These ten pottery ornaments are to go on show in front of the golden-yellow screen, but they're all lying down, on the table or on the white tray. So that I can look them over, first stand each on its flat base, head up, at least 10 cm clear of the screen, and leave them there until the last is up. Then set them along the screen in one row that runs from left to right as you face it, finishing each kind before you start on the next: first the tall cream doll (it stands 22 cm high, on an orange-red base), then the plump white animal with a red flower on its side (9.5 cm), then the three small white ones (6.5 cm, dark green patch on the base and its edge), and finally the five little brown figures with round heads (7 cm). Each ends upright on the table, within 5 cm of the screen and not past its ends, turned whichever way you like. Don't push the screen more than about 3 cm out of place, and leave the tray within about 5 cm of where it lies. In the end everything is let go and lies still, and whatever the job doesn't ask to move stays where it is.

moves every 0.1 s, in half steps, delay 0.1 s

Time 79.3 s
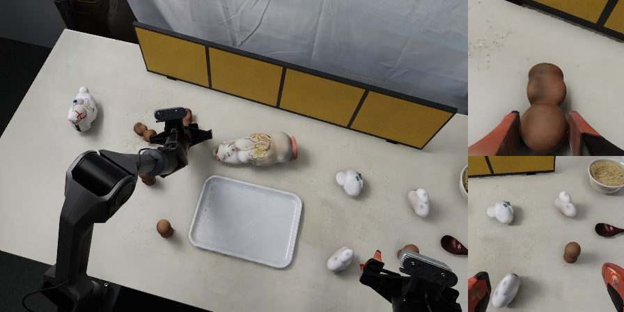C565 R580692286529566569593498463099 L467745391504565576599489504037

L502500499500500500505
L501500498
hold
L500482500
L500464500499500502500
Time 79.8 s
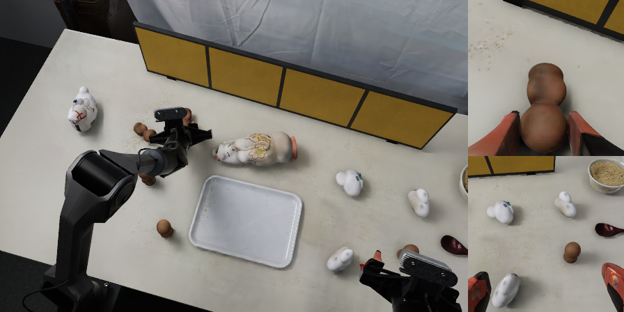C565 R580692286529566569593498463099 L467744391504564576599490504037

L510428497496500486500
L521402494494498471500
L533402491490496449500
L538414486487494437500
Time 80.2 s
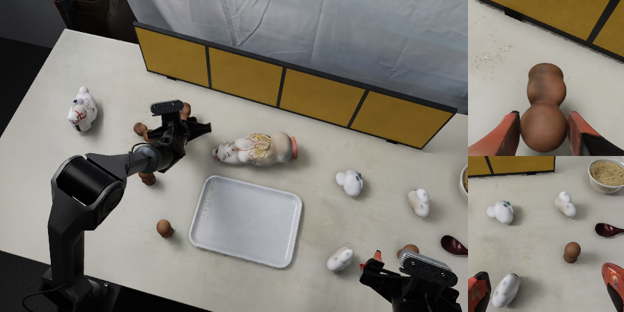C565 R580692286529566569593498463099 L468734390508565575598482506037

L537438475479490431500
L532452466471488431500
L523466454464486437500
L512476447459484443500
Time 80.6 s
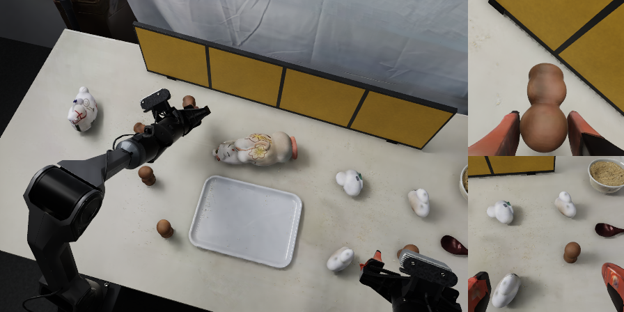C565 R580692286529566569593498463099 L473723387526567570585449517037

L505488443457482449500
L499496452464484466500
L492502446459484470500
L483508436453478471500
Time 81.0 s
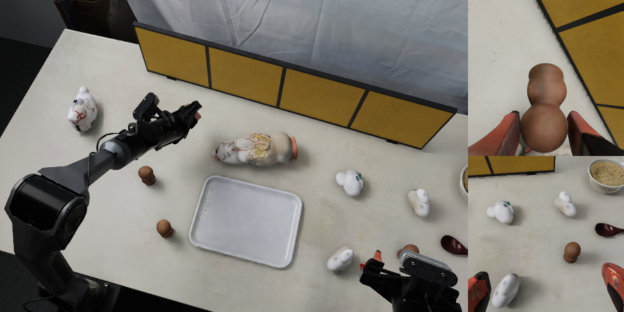C565 R580692286529566569593498463099 L474720380537571560566435537037

L478514425444472468500
L475518418440468469500
L474522414438468471500
L476524411438466471500
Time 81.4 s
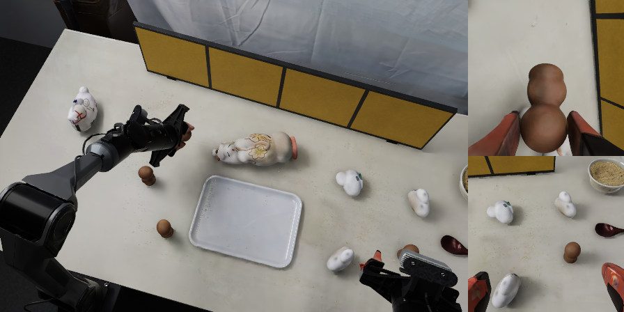C565 R580692286529566569593498463099 L471722370541579545546439565037

L479524408439466473500
L485522407439466473500
L493518407436466472500
L498514409438466469500
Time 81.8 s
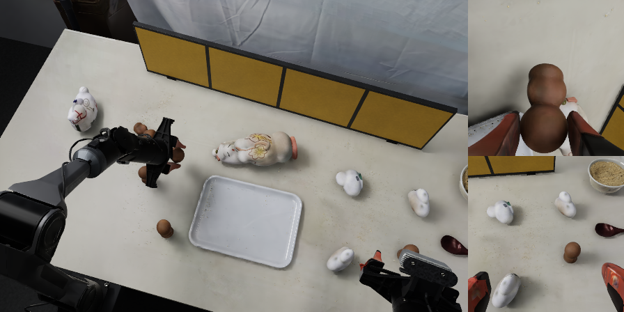C565 R580692286529566569593498463099 L467726357546585528524459588037

L502510410438466469500
L506508415443468472500
L508506423448472475500
L509518442459480480500
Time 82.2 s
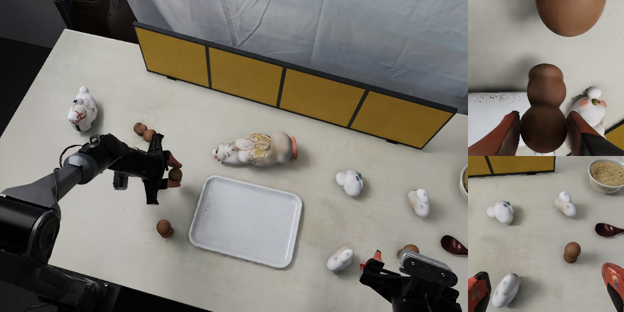C565 R580692286529566569593498463099 L466728346553584513504482598037

L507532457471486485500
L507532473483492490500
L505530482488498495500
L502524491493500498500
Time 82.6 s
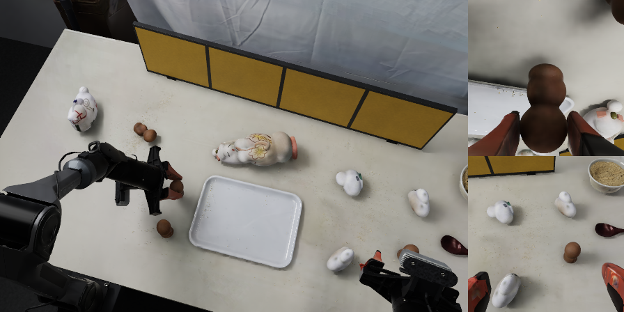C565 R580692286529566569593498463099 L467731339559581505493499600037

L502522491
L501520489
L501520489495500497500
L503516489495500497500
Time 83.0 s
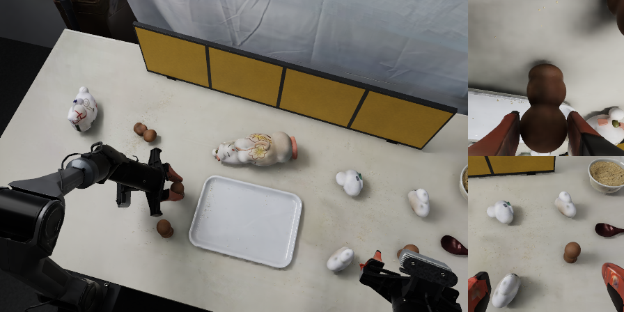C565 R580692286529566569593498463099 L467734339558581505492499600037

L503516489495500497500
L501510489495500497500
L501508489495500497500
L501508489493500498532
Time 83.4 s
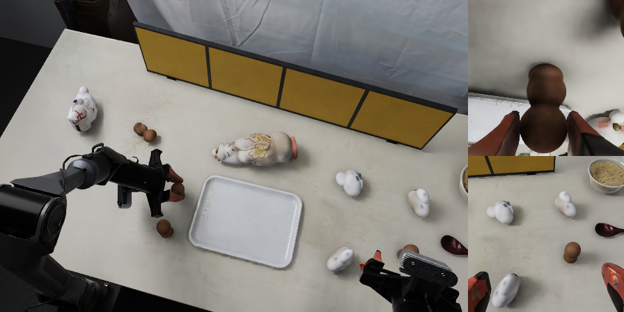C565 R580692286529566569593498463099 L467736340559581506492499600037

L501508489493500498532
L501508489493500498521
L501506489493500498500
L501504489
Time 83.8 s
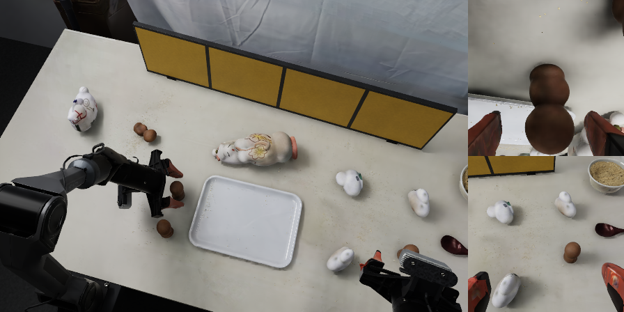C565 R580692286529566569593498463099 L467736339559581505492500600068

L502502491
L502500493
L503500495
hold
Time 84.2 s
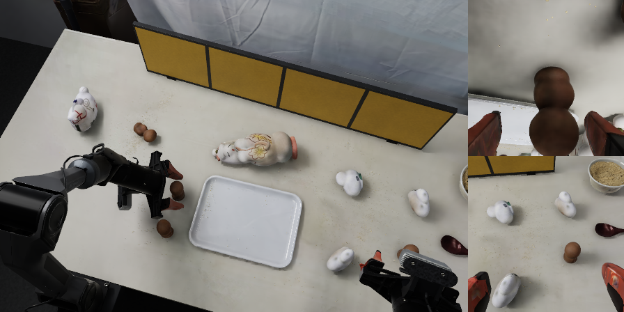C565 R580692286529566569593498463099 L467737338559580504492501600068

hold
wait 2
L486474502502502499500
L474450503
L455422504506512509500
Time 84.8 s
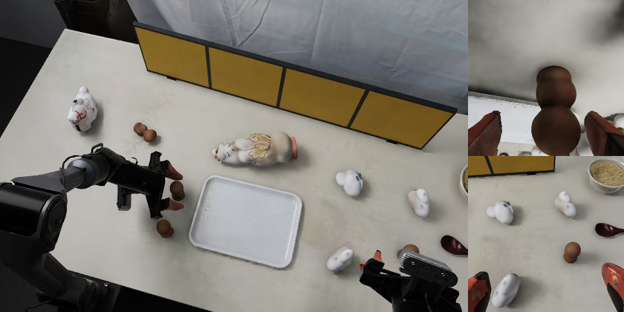C565 R580692286529566569593498463099 L466735338560580503492503600068

L444406507511520518500
L442412516518532535500
L444426523521538546500
L448440539525538555496
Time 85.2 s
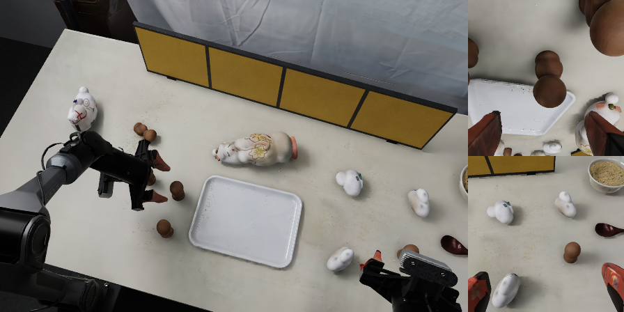C565 R580692286529566569593498463099 L459723339552585500504498600068

L454446550528536559500
L458458565528532563494
L458468580528528565495
L463494593524526566493
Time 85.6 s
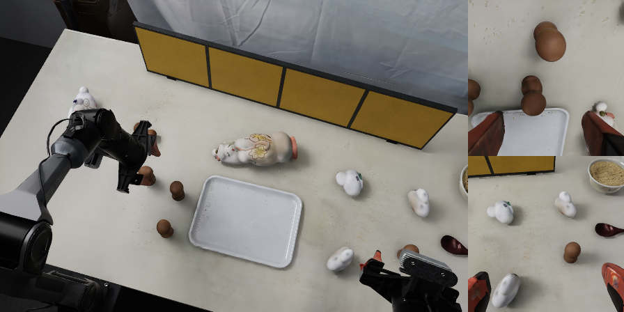C565 R580692286529566569593498463099 L452716345528596503524490597063

L468514602523524568495
L480534609520526567500
L491544610520526565500
L501546601520526557500
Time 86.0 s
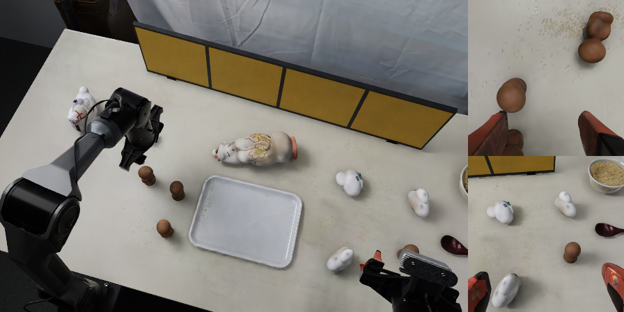C565 R580692286529566569593498463099 L448719360493599510541494591057

L508540591519524549500
L512528575516522537500
L513516563516518529500
L512502542513512517500
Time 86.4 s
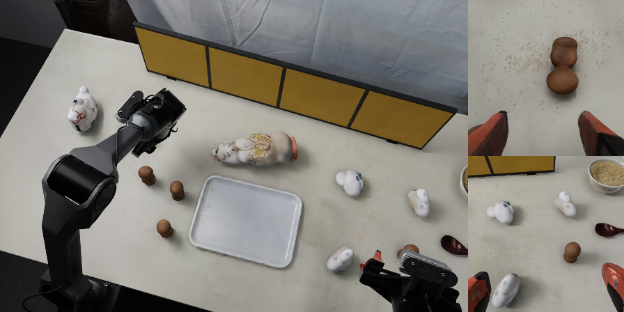C565 R580692286529566569593498463099 L448729374466592519555503583057

L507492527511506509500
L507486517509504504500
L506484513507502502500
L508484512506502500500
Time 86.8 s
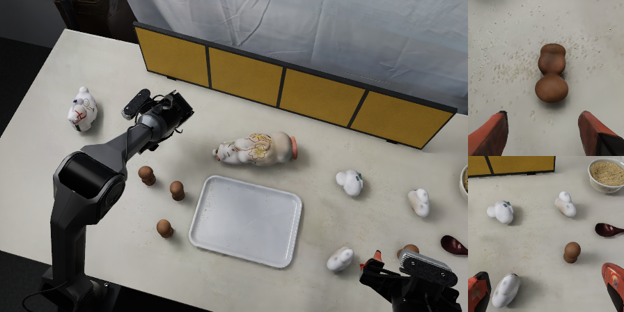C565 R580692286529566569593498463099 L448731376462590522557505582057

L508486512506502500500
L507488511506502500500
L504492507
L503494503
